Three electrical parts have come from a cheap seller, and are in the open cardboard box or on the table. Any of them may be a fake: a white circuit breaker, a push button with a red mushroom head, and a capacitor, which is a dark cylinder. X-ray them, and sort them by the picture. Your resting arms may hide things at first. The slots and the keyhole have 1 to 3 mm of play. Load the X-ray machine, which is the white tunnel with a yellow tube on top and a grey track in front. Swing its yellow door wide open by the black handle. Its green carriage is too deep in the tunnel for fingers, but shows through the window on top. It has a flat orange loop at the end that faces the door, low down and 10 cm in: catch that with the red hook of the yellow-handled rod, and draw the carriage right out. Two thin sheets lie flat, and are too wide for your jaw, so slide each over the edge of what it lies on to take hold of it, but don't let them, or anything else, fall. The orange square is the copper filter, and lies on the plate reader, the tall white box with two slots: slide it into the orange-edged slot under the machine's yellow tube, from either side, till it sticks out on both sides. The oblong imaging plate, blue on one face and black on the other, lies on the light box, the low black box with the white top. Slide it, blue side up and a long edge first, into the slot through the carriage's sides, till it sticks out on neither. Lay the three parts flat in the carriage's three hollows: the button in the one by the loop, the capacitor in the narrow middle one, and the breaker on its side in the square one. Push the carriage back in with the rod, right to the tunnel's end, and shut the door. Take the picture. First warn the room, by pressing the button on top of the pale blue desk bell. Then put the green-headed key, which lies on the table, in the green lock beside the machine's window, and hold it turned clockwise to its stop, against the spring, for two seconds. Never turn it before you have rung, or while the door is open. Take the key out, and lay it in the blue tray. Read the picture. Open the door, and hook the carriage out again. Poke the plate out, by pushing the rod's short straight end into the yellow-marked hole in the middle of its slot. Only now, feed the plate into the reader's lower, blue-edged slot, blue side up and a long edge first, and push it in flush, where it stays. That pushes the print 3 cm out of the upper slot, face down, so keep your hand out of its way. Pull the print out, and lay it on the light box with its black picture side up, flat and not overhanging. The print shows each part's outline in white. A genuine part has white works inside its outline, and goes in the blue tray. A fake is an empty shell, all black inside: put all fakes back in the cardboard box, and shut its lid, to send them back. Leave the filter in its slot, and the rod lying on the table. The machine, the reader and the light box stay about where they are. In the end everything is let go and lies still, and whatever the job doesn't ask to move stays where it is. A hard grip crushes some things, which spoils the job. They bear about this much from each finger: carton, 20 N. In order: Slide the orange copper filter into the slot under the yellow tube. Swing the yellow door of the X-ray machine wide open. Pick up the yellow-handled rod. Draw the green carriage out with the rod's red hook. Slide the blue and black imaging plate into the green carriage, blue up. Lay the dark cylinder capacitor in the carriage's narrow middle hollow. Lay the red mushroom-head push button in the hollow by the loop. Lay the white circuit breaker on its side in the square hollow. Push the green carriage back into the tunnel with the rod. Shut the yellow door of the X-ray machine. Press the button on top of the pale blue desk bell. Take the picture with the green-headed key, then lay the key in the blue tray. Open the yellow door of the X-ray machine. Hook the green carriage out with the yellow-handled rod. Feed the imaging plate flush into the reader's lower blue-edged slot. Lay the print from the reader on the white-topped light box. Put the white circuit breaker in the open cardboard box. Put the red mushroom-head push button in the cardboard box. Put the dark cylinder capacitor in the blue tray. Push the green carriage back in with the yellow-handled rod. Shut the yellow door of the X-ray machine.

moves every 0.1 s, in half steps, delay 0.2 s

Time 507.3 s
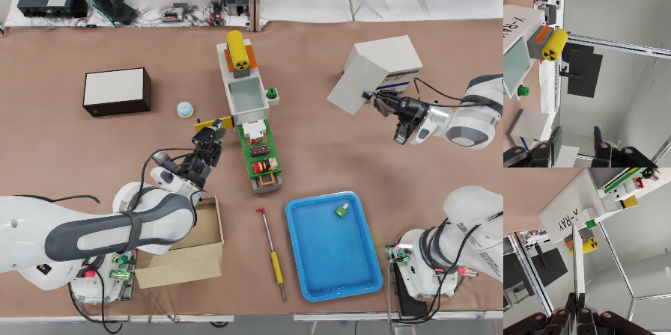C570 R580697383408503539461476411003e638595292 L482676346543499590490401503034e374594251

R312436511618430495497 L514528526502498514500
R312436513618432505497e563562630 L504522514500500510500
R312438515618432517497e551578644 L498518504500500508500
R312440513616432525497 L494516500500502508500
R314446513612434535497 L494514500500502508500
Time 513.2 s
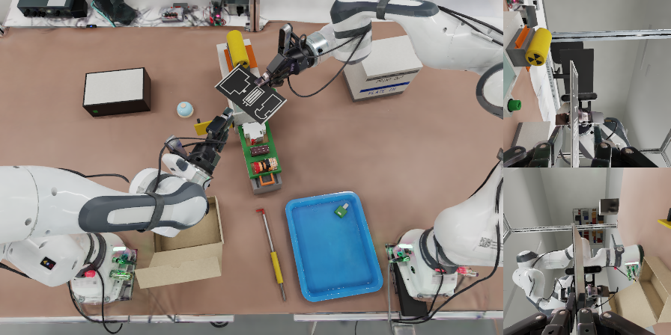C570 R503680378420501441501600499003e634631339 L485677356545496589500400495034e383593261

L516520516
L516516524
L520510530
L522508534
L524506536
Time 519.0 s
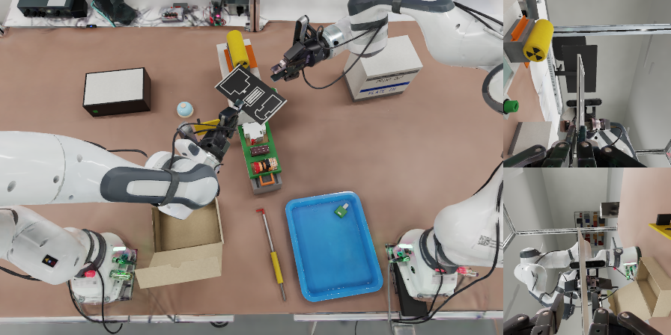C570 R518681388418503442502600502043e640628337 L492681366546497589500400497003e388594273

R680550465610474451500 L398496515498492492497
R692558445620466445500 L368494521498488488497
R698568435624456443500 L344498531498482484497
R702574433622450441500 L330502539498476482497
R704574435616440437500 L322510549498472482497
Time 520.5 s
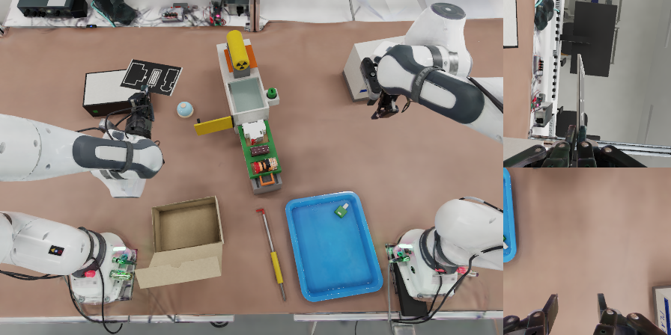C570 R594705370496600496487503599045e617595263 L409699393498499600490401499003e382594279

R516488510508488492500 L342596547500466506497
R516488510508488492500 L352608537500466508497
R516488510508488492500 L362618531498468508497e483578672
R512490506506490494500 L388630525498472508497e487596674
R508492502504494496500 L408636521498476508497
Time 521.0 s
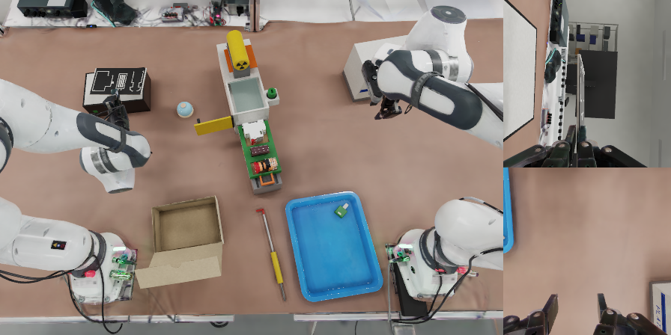C570 R596705371498600498484501599045e616595261 L379714399475500597496400499003e381600302

R504494500 L442628520500482506497
R502498498 L466616520502488504497
L484586516502492502497
L492560512504496502497
L494530508506496502497e522540534
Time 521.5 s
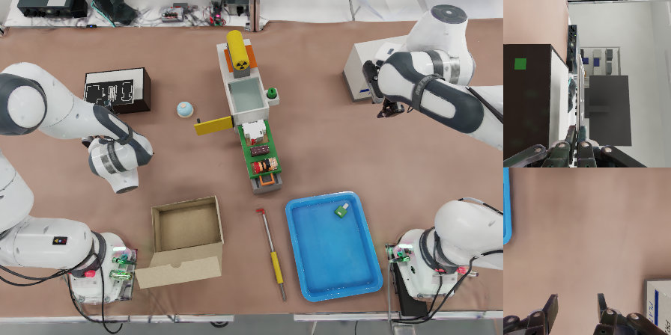C570 R597703372500600500481500598045e617595260 L367736402465502594499400502003e379614324

L496508504506498502497e522520516
L498496500506498502497
L502492498
L504494496
L502494494
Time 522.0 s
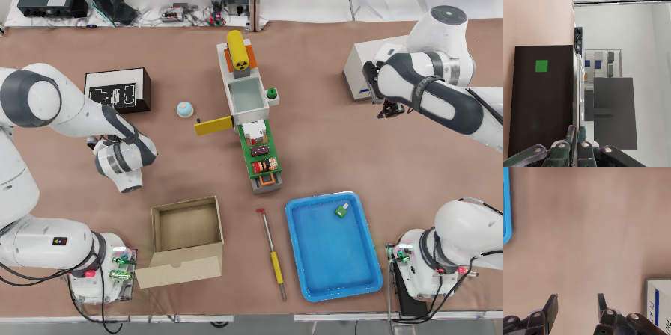C570 R597704371500600500481500598045e616595260 L366741403464502593499400502003e380620330

L502494494
L502498496
L500500496
L496504496
L494504498
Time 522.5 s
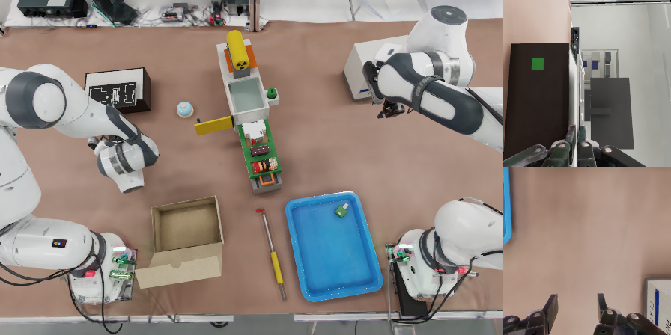C570 R597704371500600500481500598045e616595260 L367739403463500593500400500003e382621330

L496502498
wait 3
L500500502
L500502502
L500504504
L500508504
L500512506
L500516506
L500518506
L500518506e514514510
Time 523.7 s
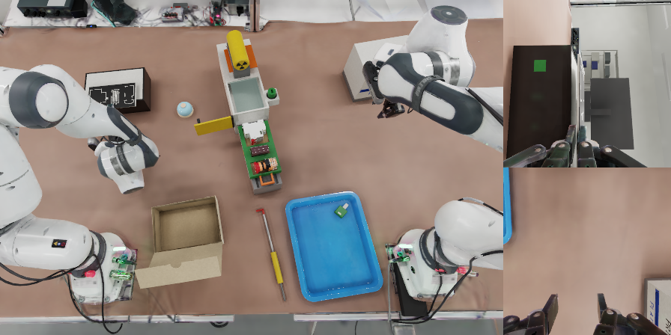C570 R597704371500600500481500598045e616595260 L366740403463500593500400500003e382622331

L500514504e516512508
L500510504
L504508504
L504506504
L504504504
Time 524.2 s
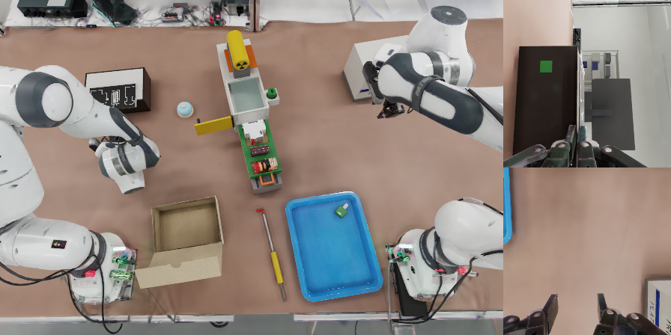C570 R597704371500600500481500598045e617595260 L366742403463500593500400500003e383623332

L502504502
L502504502
L502504500
L502504500500502498517
L500502500500502498517
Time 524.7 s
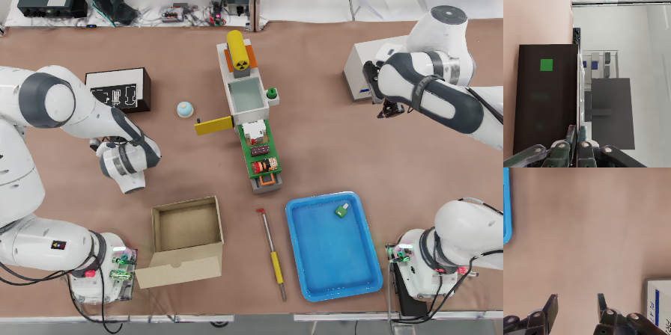C570 R597704372500600500481500598045e617595260 L366743403463500593500400500003e384624332

L500502500500500498517
L500502500498500500505
hold
hold
hold
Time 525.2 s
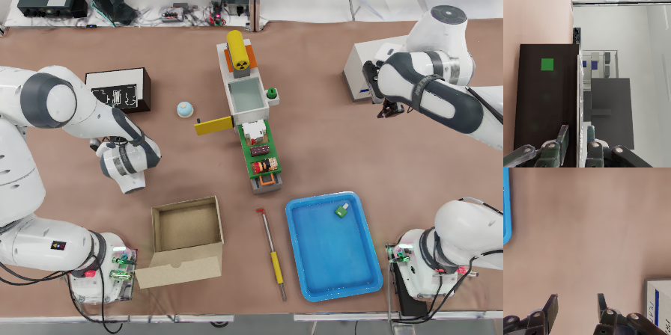C570 R597704372500600500481500598045e617595260 L366743403463500593500400499020e384624332

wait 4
L502498496
L504498492
L508498480
L514498468
L518496454
L520494444
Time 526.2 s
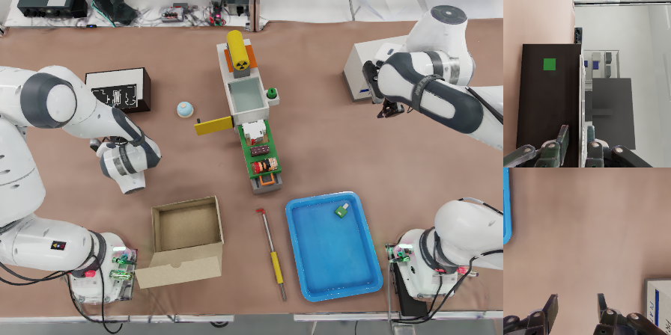C570 R597704372500600500481500598045e617595260 L366744403463501593499400500020e385624332

L522486440
L520482440e530494490
L516472448504498500500e526482480
L512464456504492498500
L508450466500478494500
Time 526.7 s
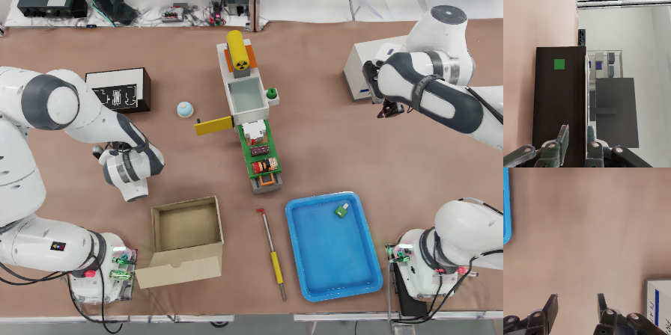C570 R597704372500600500481500598045e617595260 L370745395462503593500400503020e387623331

L504438472494464490500
L500430478488444482500
L500424486484430476500
L494422492484416466480
L488428494484408456480
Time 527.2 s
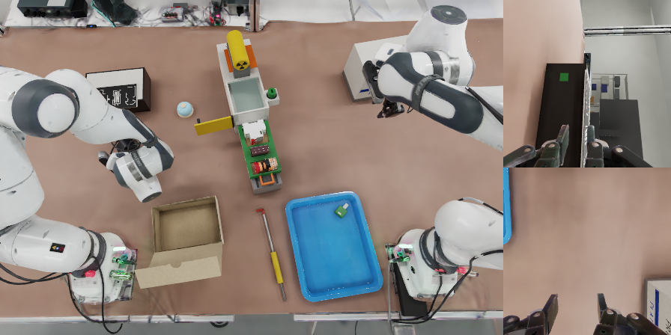C570 R597704372500600500481500598045e617595260 L370741388440511579492401507020e389617324

L478438494490396444482
L472446494496390434500
L470454494510382426500
L470460494518378422500
L470466498530376422500
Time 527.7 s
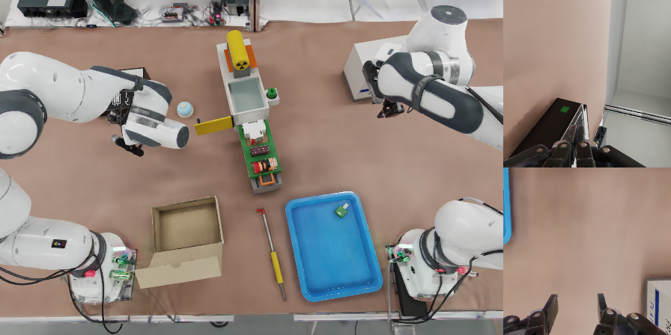C570 R597704372500600500481500598045e617595260 L369731384413542526455411493000e384606312

L472468502538376424500
L474474512544378432500
L478478518548378438500
L486488524546384446500
L494498526542390452500
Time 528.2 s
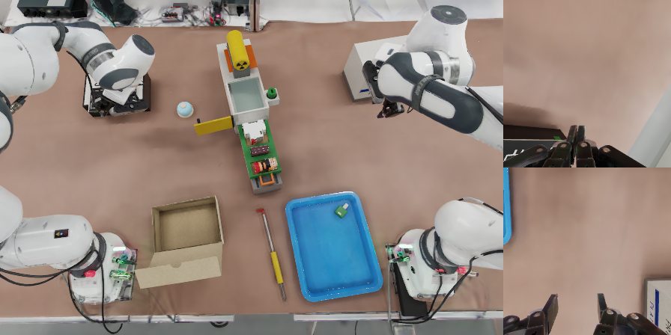C570 R597704372500600500481500598045e617595260 L365727385444580479448447434000e375602307

L500508526536402458500
L502516522532410462500
L504524516526422466500
L504528508522432470500
L504532498514448478500
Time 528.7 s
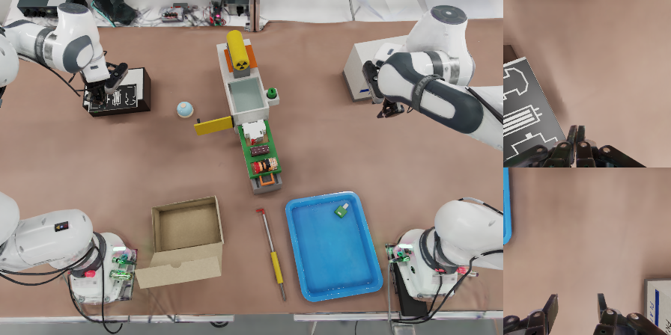C570 R597704372500600500481500598045e617595260 L366729393486597480488479403000e369601305

L504532494510462484500
L504526490504476490500
L504522490500484494500
L502516490498490498500
L500514490498492498500
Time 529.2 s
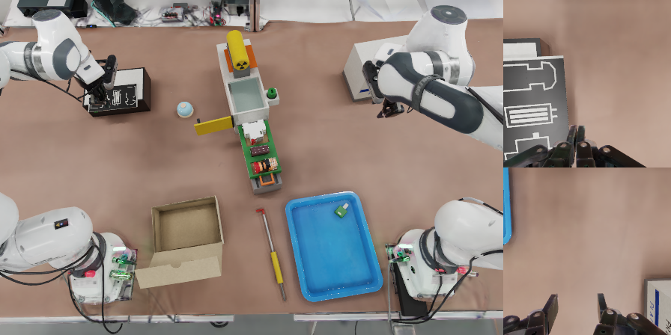C570 R597704372500600500481500598045e617595260 L368733395500599487508487401000e367601304

L498512490498494498500
L498512490498494498500
L498512488496494498500
L498510488496494498500
L498510490
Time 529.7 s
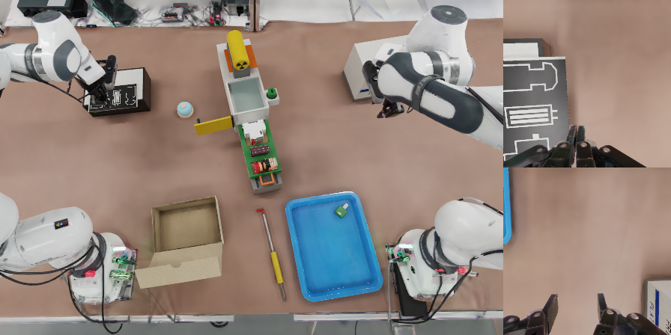C570 R597704372500600500481500598045e617595260 L368734395501599487509487401000e367601304

L498506492
L498502496
hold
hold
L504498500
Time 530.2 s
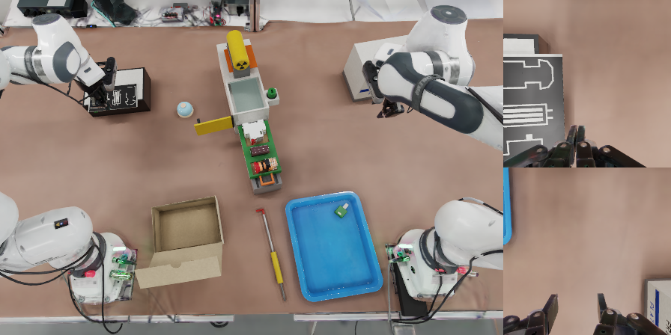C570 R597704372500600500481500598045e617595260 L367735394502599486512486402000e366601305

L504498500
L504498500
hold
hold
hold
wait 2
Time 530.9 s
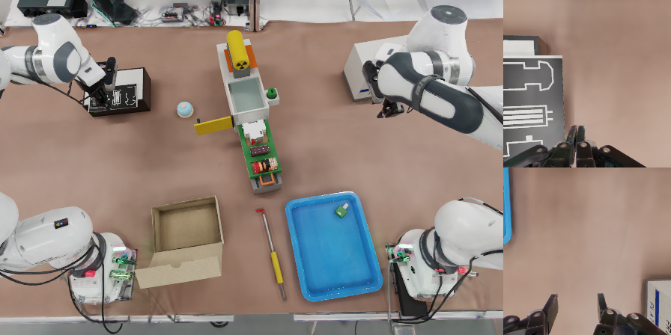C570 R597704372500600500481500598045e617595260 L368736393502599486512486402000e366601306

L498502500
L498508500
L500520500
L500532500
L500542500
L498550502
L496548506
L494546506
L492536506504502504500
L490528506504504506500
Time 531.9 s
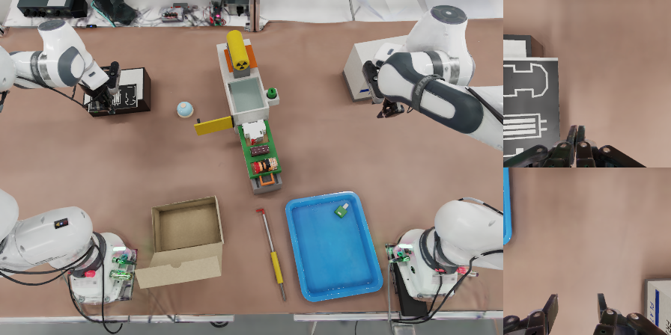C570 R597704372500600500481500598045e617595260 L369742393504599484512484402000e365603308

L488518506504504506500
L486512506504504506500
L486510508504504506500
L486508508506504506500
L486508510506504506500
